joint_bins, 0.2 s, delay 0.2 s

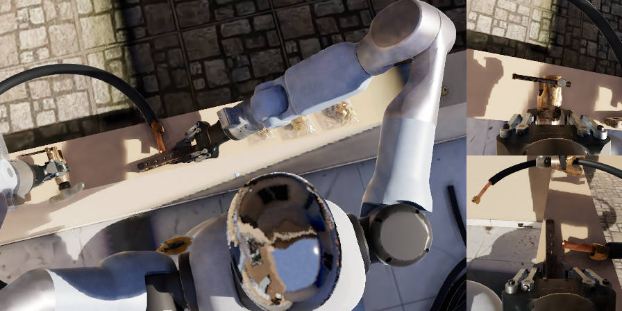R joints -142 -68 70 109 74 11 -4, 301 138 11, -8 80 -60, 99 10 0, 29. L joints 68 45 5 -119 -137 26 9, 311 396 84, 19 -22 -96, 12 -96 24, 36. Camera -1 67 1396, 19 -5 -98, -23 -97 0

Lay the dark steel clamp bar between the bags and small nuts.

128 128 128 128 128 128 128 75 128 128 128 128 128 128 128 0
